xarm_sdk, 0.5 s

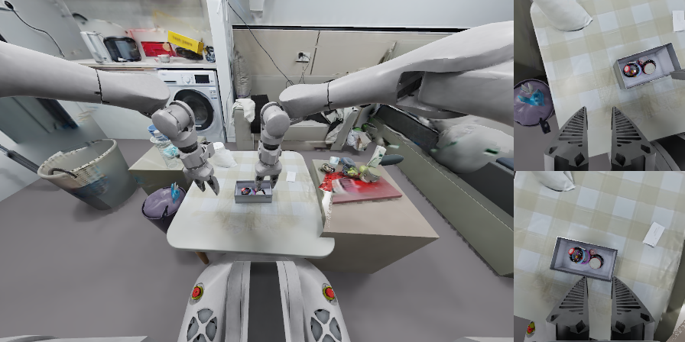R 498 -15 112, 11 3 -99, 22 -98 -1, 59. L 463 228 126, 12 -3 -99, -29 -96 -1, 59. Base. Camera 45 24 603, 75 0 -66, 0 -100 0
right.set_servo_cartesian([497.5, -14.6, 112.3, -179.6, -6.8, 12.7])
right.set_gripper_position(415)
left.set_servo_cartesian([462.6, 228.2, 126.0, -179.7, -7.2, -17.1])
left.set_gripper_position(418)
base.move(0.0, 0.0, 0.0)

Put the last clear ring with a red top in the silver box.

right.set_servo_cartesian([477.3, -35.5, 117.6, -179.8, -7.0, 15.1])
right.set_gripper_position(427)
left.set_servo_cartesian([462.7, 228.0, 126.1, -179.8, -7.2, -17.1])
left.set_gripper_position(422)
